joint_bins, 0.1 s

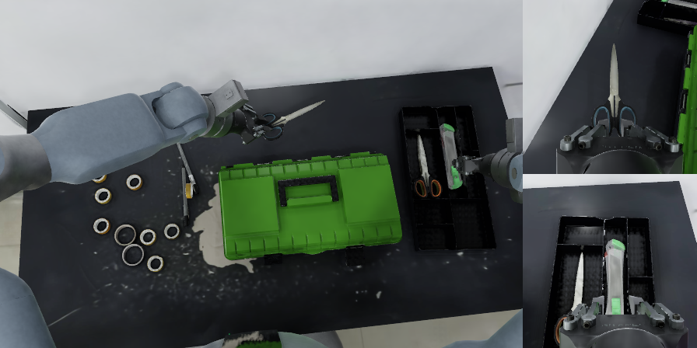R joints -106 -52 5 102 141 4 -10, 420 -505 72, 37 -3 -93, -7 -100 0, 35. L joints 143 68 -84 -83 -87 19 12, 550 -77 84, 21 -56 -81, -95 -31 -3, 17. Camera 145 -18 1014, 30 -3 -95, -11 -99 0

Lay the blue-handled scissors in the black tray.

128 128 128 128 128 128 128 84 129 135 126 138 138 132 143 0
